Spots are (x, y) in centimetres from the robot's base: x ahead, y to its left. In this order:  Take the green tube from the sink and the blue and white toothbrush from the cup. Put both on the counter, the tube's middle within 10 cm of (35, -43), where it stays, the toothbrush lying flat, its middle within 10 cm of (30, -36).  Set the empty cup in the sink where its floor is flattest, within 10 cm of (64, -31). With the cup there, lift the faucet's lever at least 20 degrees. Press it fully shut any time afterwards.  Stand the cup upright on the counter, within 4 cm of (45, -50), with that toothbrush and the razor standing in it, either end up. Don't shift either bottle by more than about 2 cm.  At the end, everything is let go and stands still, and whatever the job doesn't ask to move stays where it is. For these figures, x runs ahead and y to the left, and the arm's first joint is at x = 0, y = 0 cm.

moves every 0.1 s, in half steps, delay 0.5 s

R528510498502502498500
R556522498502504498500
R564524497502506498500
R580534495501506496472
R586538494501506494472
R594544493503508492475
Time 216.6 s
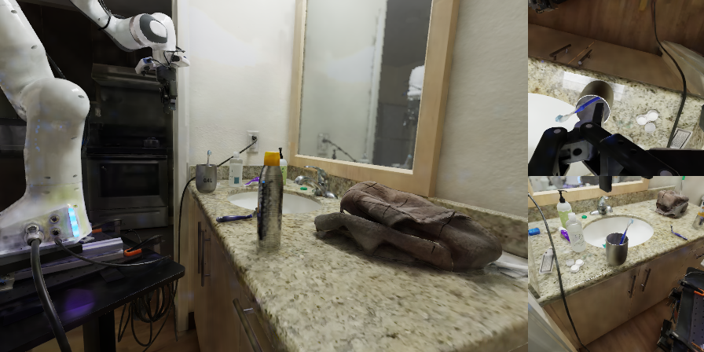C508 R410481512507600498444505583088e357405403

R574534494501506492485
R576536494501506492495
R580536493503506492500
R590542494503506492500
R574534492503506494500
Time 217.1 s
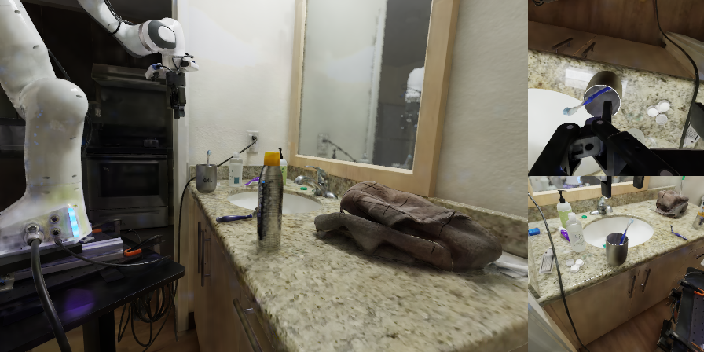C508 R420486512508600500449504586070e359404406

R576538492501506494500
R580538493503506492500
R588544492503508492500
R572536492501506492500
R574538494501508492500
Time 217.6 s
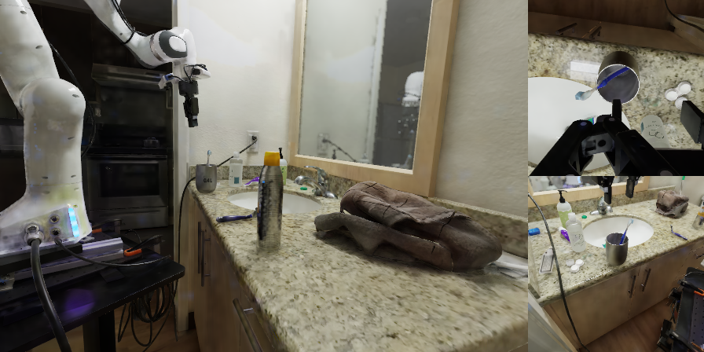C508 R434493512512599501454504589059e363403411

R578540495503508492500
R588544494503510492500
R574536494501510494500
R576538494501510494500
R581538499503512492500
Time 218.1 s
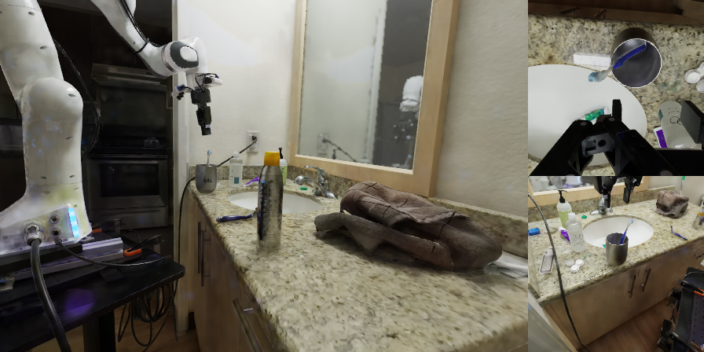C508 R446500511514599503458504591059e368403416

R591540500503512490500
R577530502503510492500
R579534501501512494500
R583536503503512494500
R593540503503512492500
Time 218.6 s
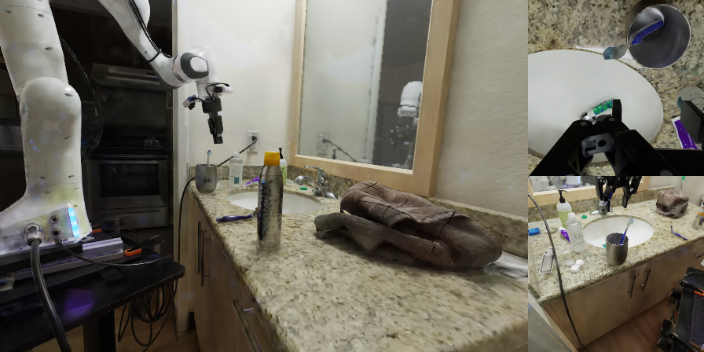C508 R458508510517598504462503593059e374403421

R579534501501510492500
R581538501501510494500
R585540502503512494500
R593544503503512492500
R577534502501510494500
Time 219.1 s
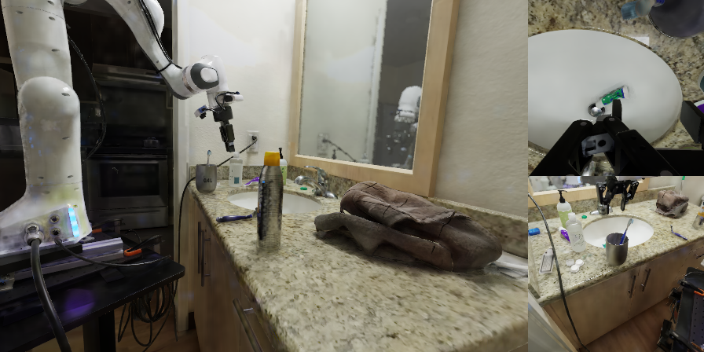C508 R472516509522597505469502595059e383405427

R575536504501510494500
R573534504501510494500
R571532502501508494500
R565530501501508494500
R557528502501506494500
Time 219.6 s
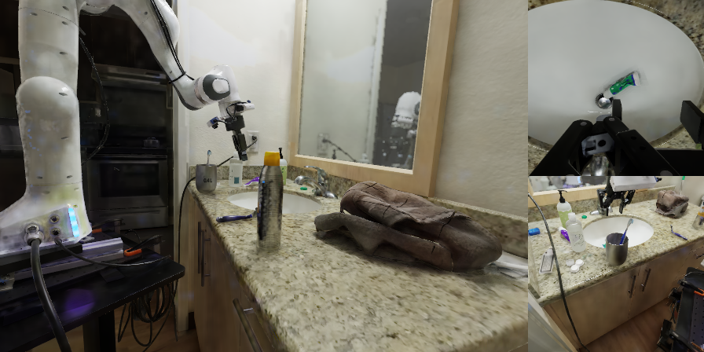C508 R485524508525597506474501597059e392407432

R549524503501506494500
R543518502501504496500
R536514501
R534510499
R532510500
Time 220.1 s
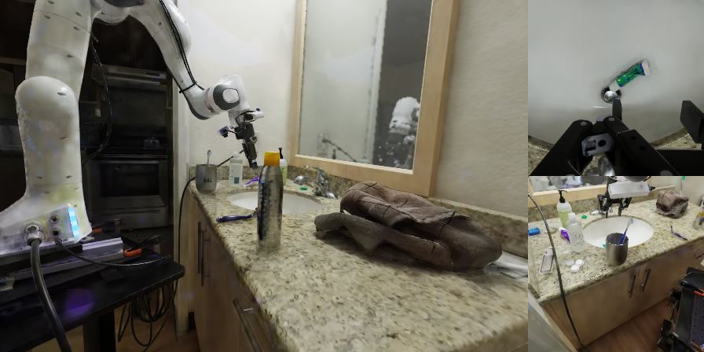C508 R494531508527596506479500598059e400411437

R532510500499502496500
R530510500
R526506500
R522502501
R520498499
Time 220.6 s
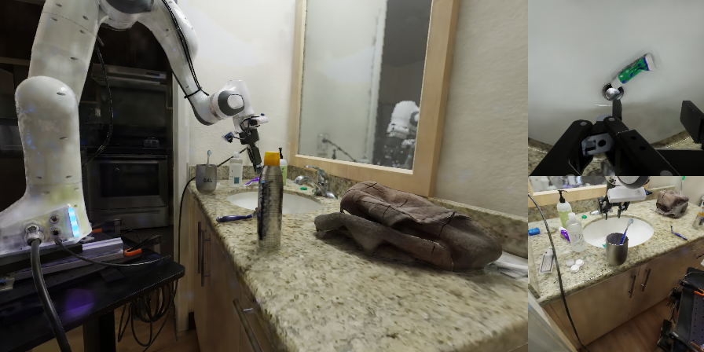C508 R499535508528596506480499598059e404414439

R518496500
R516498498
R510500499
R504500499
hold
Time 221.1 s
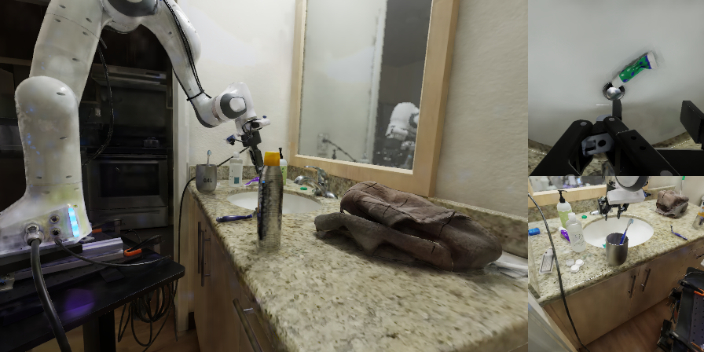C508 R501537508528596506480499598059e406415440

hold
hold
hold
hold
hold
